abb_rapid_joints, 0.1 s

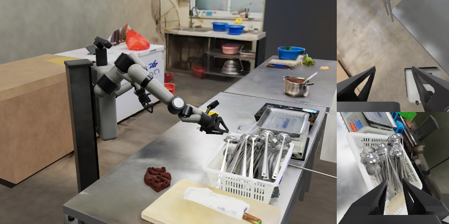R joints -45 111 -69 -88 61 -16 -11, 369 -657 228, 79 -28 -55, 9 -84 54, 36. L joints 17 34 17 -140 46 89 19, 434 301 22, 45 11 -88, -9 -98 -16, 89. Torso joints 570. Base. Camera -491 -1806 836, 43 84 -34, 89 -45 0
T_ROB_R: MoveAbsJ [-44.9,111.2,-69.5,-88.3,60.8,-16.1,-10.7], vmax, fine, tool0;
T_ROB_R: g_MoveTo 36.4;
T_ROB_L: MoveAbsJ [16.7,34.4,16.6,-140.4,45.8,89.2,19.4], vmax, fine, tool0;
T_ROB_L: g_MoveTo 89.0;
Set_torso [569.8];
Set_base [0.0,0.0,0.0];

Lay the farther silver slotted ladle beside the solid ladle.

T_ROB_R: MoveAbsJ [-43.6,109.7,-68.5,-84.9,59.4,-18.2,-10.7], vmax, fine, tool0;
T_ROB_R: g_MoveTo 38.2;
